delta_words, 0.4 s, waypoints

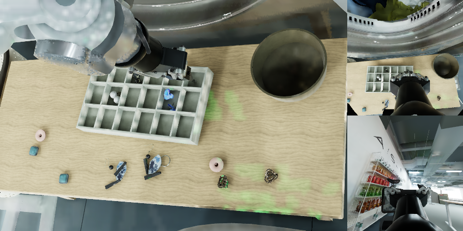R 663 8 -283, 89 -44 12, 8 -11 -99, 98. L -284 669 332, 3 99 14, 97 0 -23, 9. Camera 933, -39 85 34, 91 42 0

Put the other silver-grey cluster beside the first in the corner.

L left 1 down 13 near 2 tipaway 0 open 15
